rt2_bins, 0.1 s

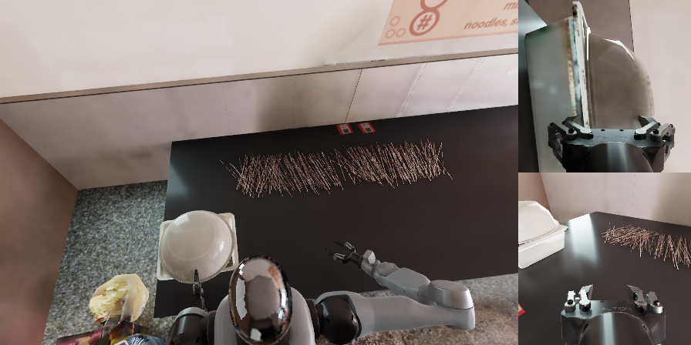R 361 -372 195, 67 55 -49, 62 -79 -4, 60. L 315 302 150, 100 8 2, -1 -11 99, 101. Camera -87 -3 1543, 57 -3 -82, -10 -99 -3

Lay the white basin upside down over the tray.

0 128 128 128 128 128 128 101 115 128 129 128 128 128 0
